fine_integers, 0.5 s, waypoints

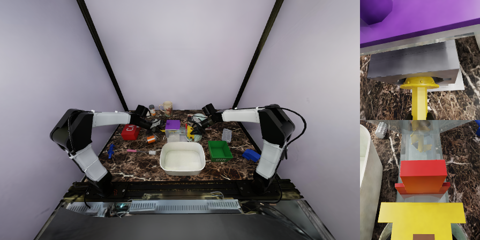R 323 -74 116, 3 76 -65, 100 -5 0, 42. L 333 150 111, 16 -72 -67, -96 5 -28, 14. Camera -170 14 643, 76 -1 -65, -1 -100 0
32346,-7401,11553,-17527,-16717,-8069,4206,33348,14981,11116,16612,-19696,10061,1351

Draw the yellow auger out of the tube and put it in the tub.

32348,-7406,11554,-17523,-16716,-8070,3124,33189,15778,10916,16921,-19670,9889,0
